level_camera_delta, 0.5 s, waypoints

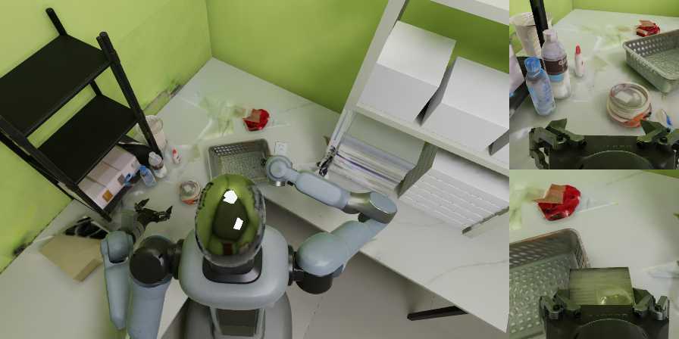R 122 1146 677, 6 83 55, 99 2 -13, 85. L -356 1174 500, 23 59 78, 96 0 -28, 103. Camera 1287, 2 87 49, 100 -2 0

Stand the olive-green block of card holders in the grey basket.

R430509533502501498459
